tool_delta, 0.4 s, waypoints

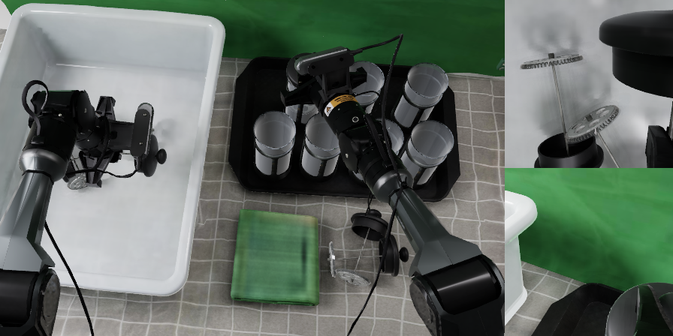R 96 839 585, -31 34 89, 95 0 33, 26. L -232 886 436, 10 98 20, -11 21 -97, 4. Camera 1014, 0 91 42, 100 0 0

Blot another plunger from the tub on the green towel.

R487500504500497500474 L500500500500500500496
